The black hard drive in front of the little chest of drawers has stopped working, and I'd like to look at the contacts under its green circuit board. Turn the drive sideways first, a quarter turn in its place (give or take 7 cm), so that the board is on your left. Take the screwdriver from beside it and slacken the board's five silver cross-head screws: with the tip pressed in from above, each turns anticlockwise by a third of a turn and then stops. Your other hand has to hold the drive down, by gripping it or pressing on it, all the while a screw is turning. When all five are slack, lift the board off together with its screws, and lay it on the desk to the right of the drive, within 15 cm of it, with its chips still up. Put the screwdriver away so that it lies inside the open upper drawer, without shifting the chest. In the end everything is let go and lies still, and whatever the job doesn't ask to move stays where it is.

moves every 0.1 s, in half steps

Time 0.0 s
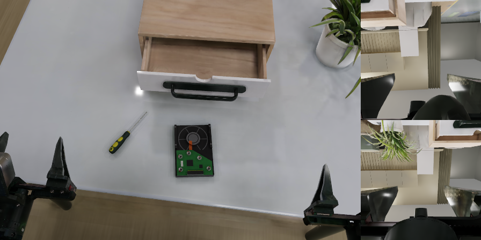C563 R576622293507511599400498507085 L449618303507507599400497508085

R485514513492488495473 L503512516494506502460
R470526526483478491473 L506524534488510505460
R456532535481472487486 L513532541488514505469
R451526539485470485500 L515530543490516505488
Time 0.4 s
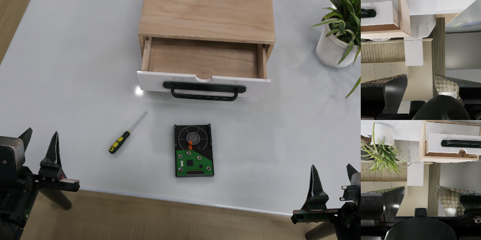C563 R570632297495526596400503494059 L450625308513519597401497514042

R468502528497480490500 L510514529498512504500
R468500532499482492500 L510514527500510504500
R459516539493480490500 L512530531496510504500
R460516537493482490500 L512534529494510504500
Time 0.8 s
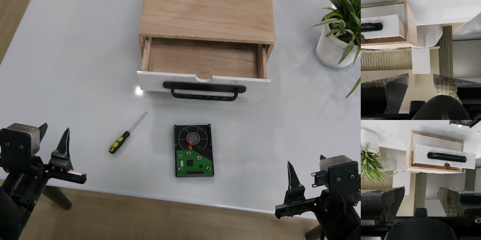C563 R562638302483535592402506480059 L452633314519526595402496521040

R463514541497482490500 L512530527498510504500
R459522545493482490500 L514536531496510504500
R457524543493482490500 L514538531496510504500
R457524543493482492500 L514538529498510504500
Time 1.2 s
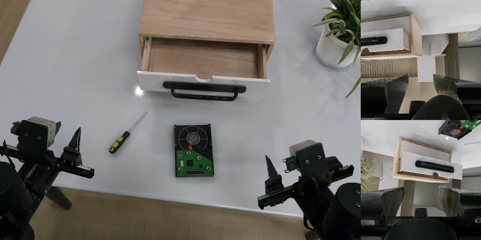C563 R553646309474544586406510466059 L454644319524534591404496527040

R455532545493480492500 L516544527496510504500
R453536545491480493500 L516546527496510504500
R451536543491480493500 L516548525494510504500
R453538543491480491500 L516552523494512504500
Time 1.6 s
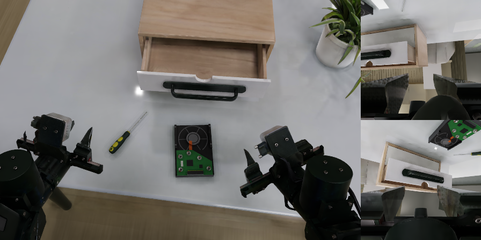C563 R545653315467552579411511455059 L457653323528539588405496532040

R453542541489478491500 L515556521492512505500
R470526526494486494500 L511534511496508504500
R470530524492486495500 L511536509496508504500
R462544531487482493500 L513550513492510505500
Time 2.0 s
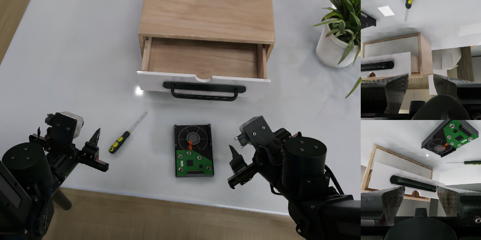C563 R539660321462558572417512446059 L459661327532543585407496537040

R454552535485478493500 L515562515490510503500
R454556531485478493500 L515564511488510503500
R454556531485478491500 L515566509488512505500
R460554527485478491500 L513560507488512505500
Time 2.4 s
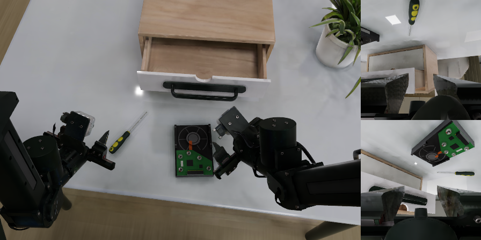C563 R531670327456566561425510435059 L461672330536549580410496543040

R462556525483478491500 L512566503486512505500
R462564525481476491500 L512570503484512505500
R469554518483478491500 L510560499486512503500
R477550510483478491500 L508554495486512503500
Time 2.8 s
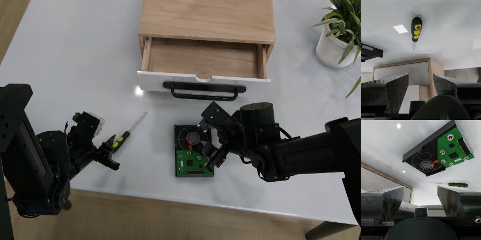C563 R525680332453574548434507425059 L463683333540555573413498549040

R478548507485480493500 L508550493488510503500
R480546505486482495500 L505546492488508503500
R484538503488484495500 L505538490490508503500
R490530501490486497500 L503532490490508503500
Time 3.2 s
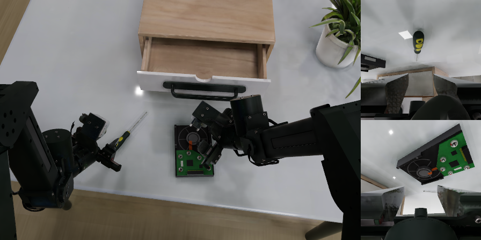C563 R522687334453579538442504418059 L464689333542559569415499553040

R492528497490486497500 L501528490490508503500
R494526496490488497500 L501526490490506503500
R496524498492490497500 L501526488490506501500
R498522498492490499500 L503524488492506501500
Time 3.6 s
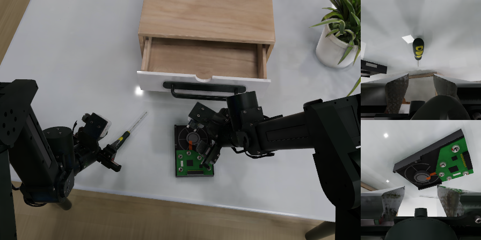C563 R521690334453582531448502415059 L464693333543562565417500555040

R498522496492490499500 L503524488492506501500
R498522496492490499500 L501522488492506501500
R498516498494494498500 L501518488494504500500
R498510496 L501512488
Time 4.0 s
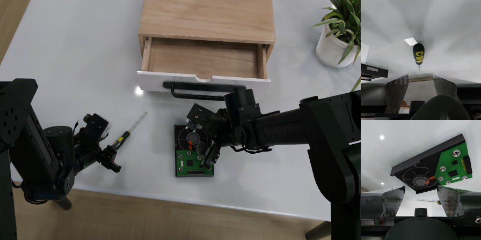C563 R521692334453584527451500413059 L464695333544564563418501557040

R500508498 L503510488
R500506498 L503508490
R500506498 L501508490
R500508498 L501508490
R500506498 L501506492
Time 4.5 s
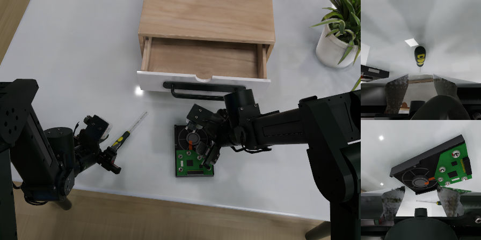C563 R521693334453584526452500413059 L464695332544565562418501557040

L502502496
hold
hold
hold
R490510505
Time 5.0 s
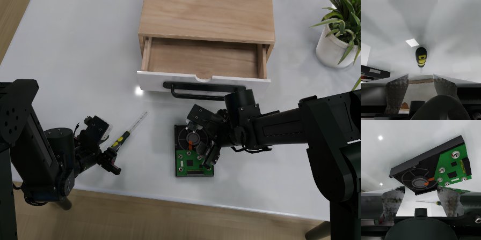C563 R521694334452584526452499412059 L464695332544565562418501557040

R483518509
R481518509
R483514509
R487510511
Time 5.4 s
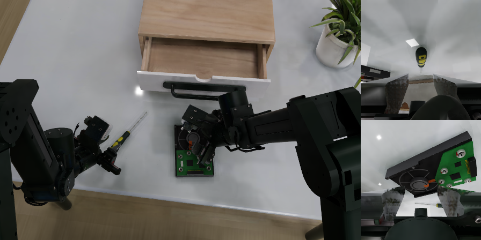C563 R517697335452584525453499412059 L464695332544565562418501557040

R489510509
R491510509
R491510509
R491510509
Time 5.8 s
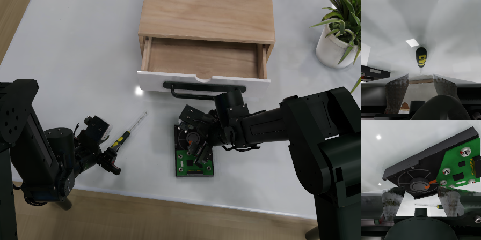C563 R516699337452584525453499412059 L464695332544565562418501557040

R492506507
R496502504
hold
hold
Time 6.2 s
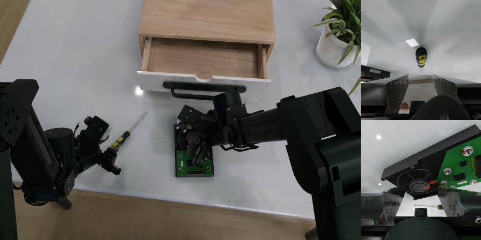C563 R515699337452584525452499412059 L464696332544565562418501557040

hold
hold
hold
R500500500500500500461
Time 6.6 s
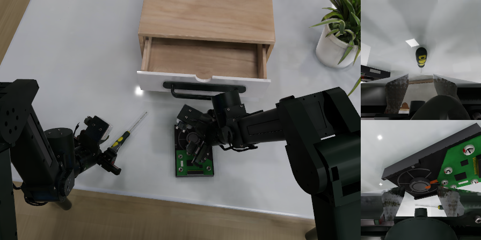C563 R515699337452584526452499412051 L464696332544565562418501557040

R500500500500500500461
R500500500500500500476
R500500498500500502483
R500500498500500502483
R500500498500500502483
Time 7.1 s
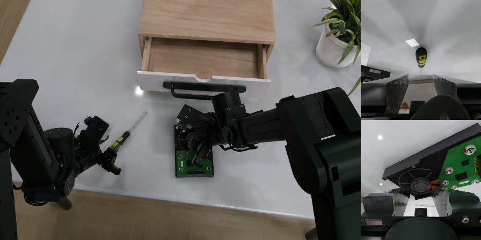C563 R515699337452584526452500412038 L464696332544565562418501557040

R504500498500514502490
R506500496500530502490
R508500495498540500490
R510500497498544500490
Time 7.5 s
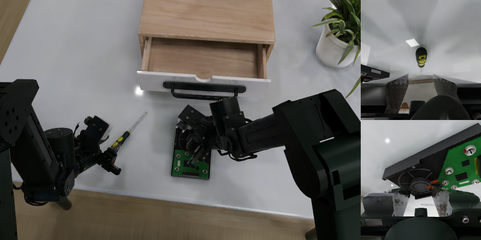C563 R515699337456583534438500421038 L464696332544565562418501557040

R514500497498544500490
R516500497498546500490
R516502495498546500490
R516500495498546500490
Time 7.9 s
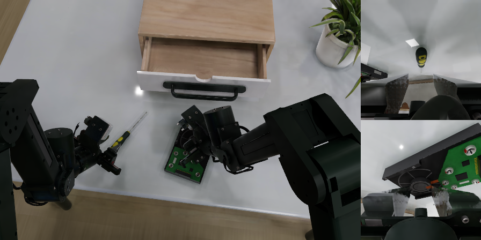C563 R517699336466583544420500440038 L464696332544565562418501557040

R518500493498546500490
R518502493496546500490
R516500493498546500490
R515500491498546500490
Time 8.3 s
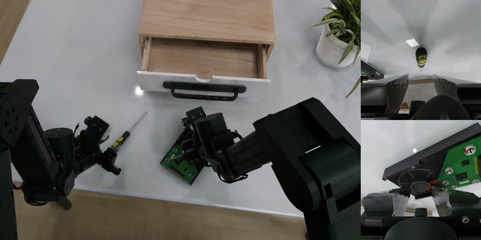C563 R518699335479583551407499463038 L464696332544565562418501557040

R515500489498546500490
R515500487498546502490
R515502487498546502490
R513502487498546500490
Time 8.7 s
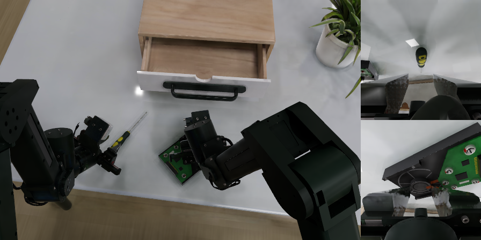C563 R520699333493583555401499488038 L464696332544565562418501557040

R511500485498546500490
R511500485498546500490
R511500485498546500490
R511500485500546500490
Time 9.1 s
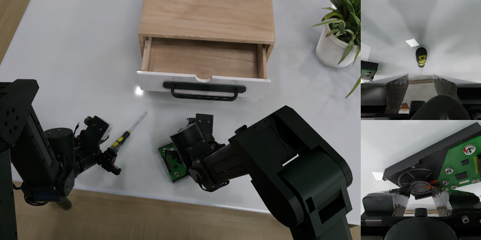C563 R520699330507584554401499515038 L464696332544565562418501557040

R511500485500546500490
R511500485500546500490
R509500485500540500490 L502516502
R509500487500532500490 L504526506
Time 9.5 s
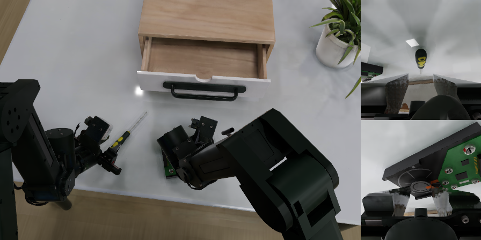C563 R521699328520584551407499538038 L464697332545565562418501558040

R507500489500526500490 L504528506
R507500491500522500490 L504522506
R506500494500516500490 L500516504
R504500494500516500490 L500514504
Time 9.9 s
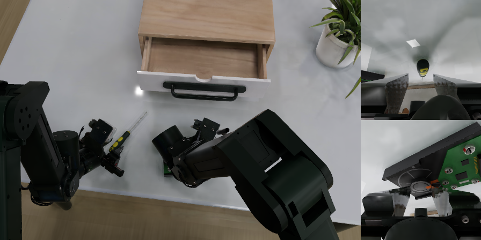C563 R522699327525584548412498548038 L465701333545565561419501558040

R503500492500518500490 L498514506
R501500490500520500490 L500516506
R501500490500522500490 L500514506
R503500492500518500490 L498512504
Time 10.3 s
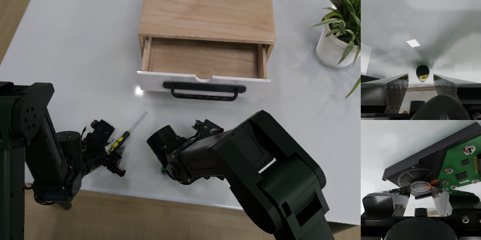C563 R522699326530584546418498557038 L466704333545565561419501558040

R504500494500512500490 L498508502
R504500496500506500490 L498504502
L496502502
L496502502
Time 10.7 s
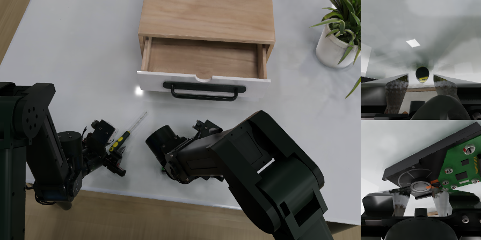C563 R522699326531584545419498559038 L466704334545565562419501558040

hold
hold
hold
hold
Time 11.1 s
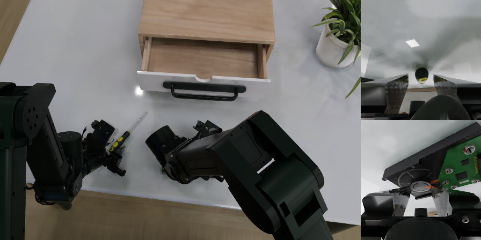C563 R522699326532584545420498560038 L465705334545565562418501558040

hold
R500500500498500498514 L500500500500500500460
R500500500498500500513 L500500500500500500460
R502500500500498498509 L500500498500500500475
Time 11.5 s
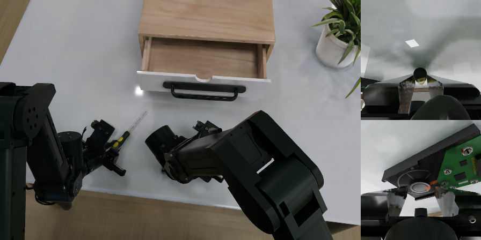C563 R521700326531585544420498561049 L465705334544565562418501557019

R504498502 L500500498500500500481
R504498504 L500498500500500500481
R504496504 L500498500500500500481
R502478502 L498474494
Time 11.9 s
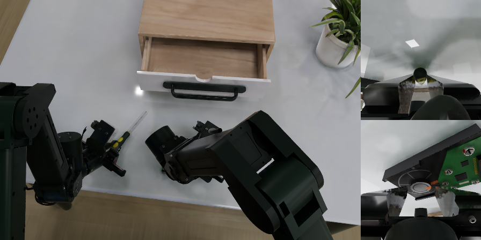C563 R522699326531584544420498560049 L465704333544565562418501557019

R502458502 L493450488
R504460502508486495500 L496450496494502500490
R506476500512472493500 L498466498484504499490
R506486502516462493500 L505474492478504500490
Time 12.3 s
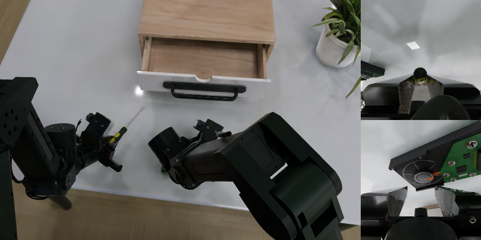C563 R523694324528582550414499551049 L464695333544568558418504557019

R501480508518460495500 L509472487476504500490
R499474512520460495500 L513470487478504500490
R503474512520460495500 L517468487478504500490
R505474510520460495500 L521466485476502500490
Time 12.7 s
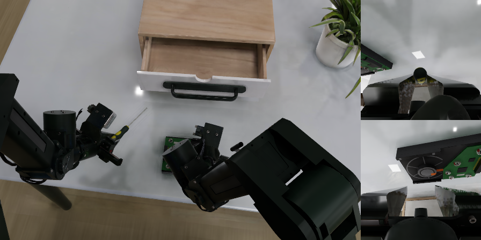C563 R525691324518575564404499528049 L467688331545575548419511558019

R501472508520460497500 L525466484476502502490
R499468508520458497500 L529466484476502502490
R498468506520458497500 L531466482476502500490
R498466506520458497500 L535466480476502500490
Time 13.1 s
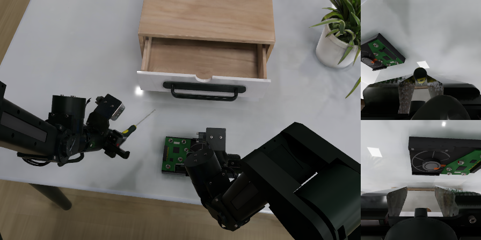C563 R527687324503567574400501503049 L473681329546581537420519557019

R498466504520458499500 L539468479476502502490
R498464502520458499500 L543468479478502502490
R500462500522458496500 L543468479478500502490
R498462498522456496500 L545470479478500500490
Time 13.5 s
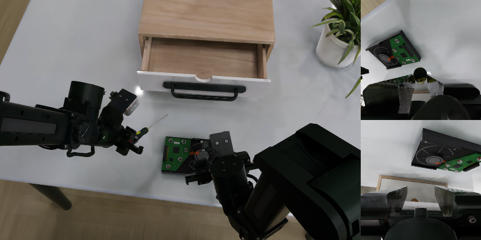C563 R529682322486560579402506479049 L481675326546585525421526556019

R498460498522456496500 L545470479478500500490
R498460496522456496500 L547472479478500502490
R498460494522456496500 L549472481478500502490
R497462492520456497500 L549474481478502502490
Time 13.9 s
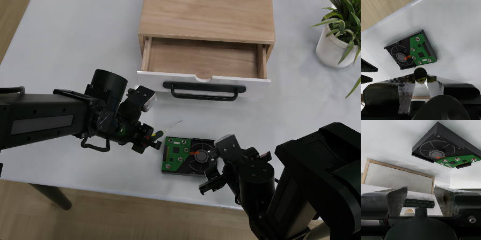C563 R530677321468553579411512456049 L491670322546588513422533553019

R497462490520456497500 L547474479478502502490
R497464488522454496500 L547478477476500502490
R495464486522454496500 L549480477476500500490
R493464486522454496500 L549482479476502500490
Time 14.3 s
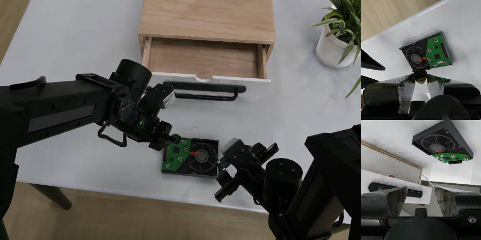C563 R532672319450546574425521437049 L500666319545589501422539549019

R493464484520454495500 L549482479476502500490
R495470482520454495500 L547484479476502500490
R493474478518454495500 L545486479476502500490
R489476479518454495500 L543488481476502500490
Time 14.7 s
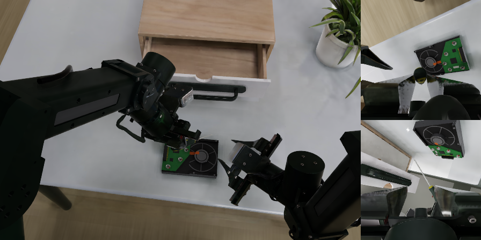C563 R532667317435541564445532423049 L509663317545589488422545544019

R485476481518454495500 L541488481476502500490
R481484485518456497500 L537488483476502500490
R477490488516456497500 L535490486476502500490
R477494490516456497500 L531492486476502502490
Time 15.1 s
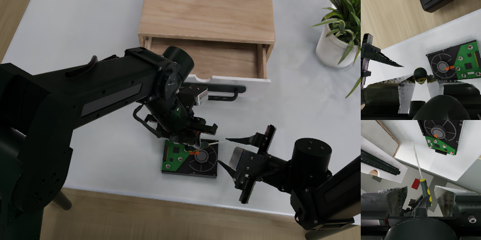C563 R529665316422538550467542416049 L517662315544586476423550539019

R479498491516454495500 L527494486476502502490
R476502494510470499500 L515494487484500501490
R474506494504484502500 L503496490490500499490
R474502498500492504500 L502494496
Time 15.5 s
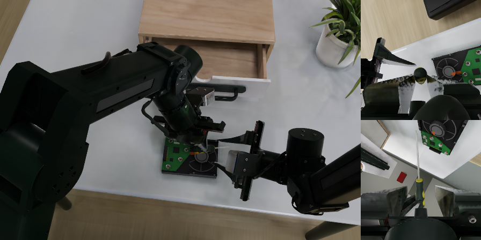C563 R526667316416538539481547414049 L519662314544585470423553535019

R478496506502496504500 L502494498
R482498505 L502496498
R482498503 L500496498
R482498505
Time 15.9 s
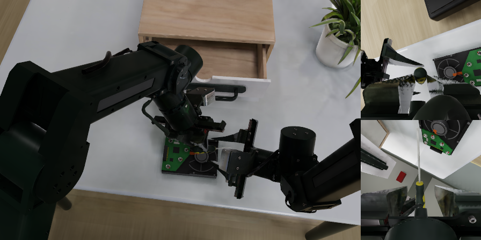C563 R523668317416538539482548414049 L520661314544584469423553535019

R482498505
R488496503
R492494499
R496492498
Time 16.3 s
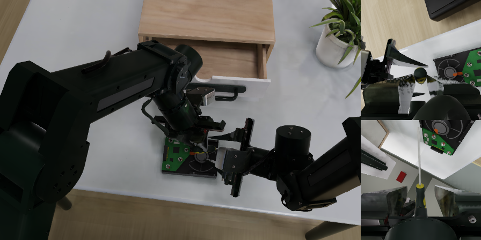C563 R521669318416538539481548414049 L520661314544584468423554535019

R496494496
R496494496
R496494496
R496494496
R496494496
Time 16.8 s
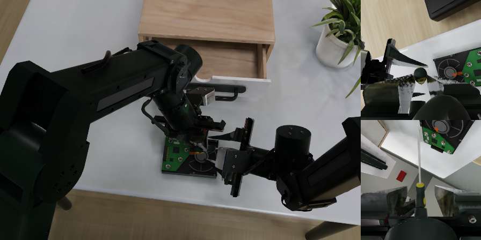C563 R521668318415537539481547414049 L520661314544584468423554535019

R498496498
hold
hold
hold
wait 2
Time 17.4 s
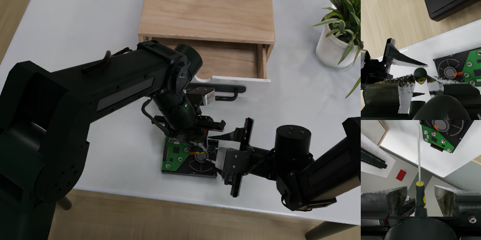C563 R521668318415536538482547414049 L520661314544584468423554535019

R500500500500500500460
R500500500500500500460
R500500500500500500465
R500502500500500500483
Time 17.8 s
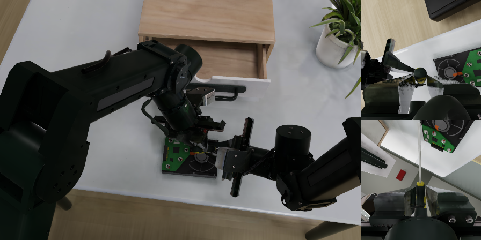C563 R521668318415536538482547414017 L520661314544584468423554535019

R500502500500500500484
R500500500500500500484
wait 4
L500500500500500502525
L500500500500500502525
L500500500502500500520
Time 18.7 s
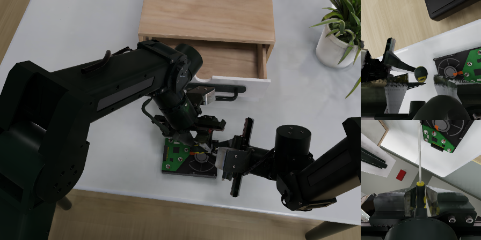C563 R521668318415536538482547414017 L520661314544584468423554535042

hold
hold
hold
hold
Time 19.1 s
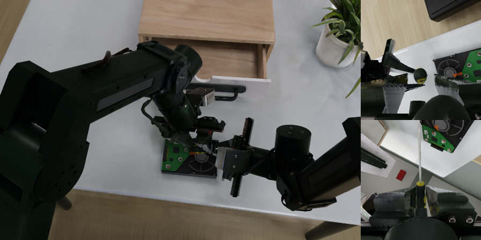C563 R521668318415536538482547414017 L519661314544584468423554535043

R500500500486506507490 L500500502502498502500
R500500500473512512490 L500502504504496502500
R500498498467516514490 L502500506506496500500
R500498498465516514490 L507498510506496498500
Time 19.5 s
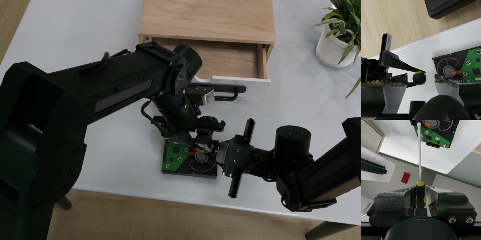C563 R521668317415536538473531409017 L520661315545585471422553535043

R500498502463518515490 L507498512506496498500
R500498502463518515490 L507500512506496498500
R500500502463518515490 L507500512506496498500
R502500502463518515490 L507500512506496498500
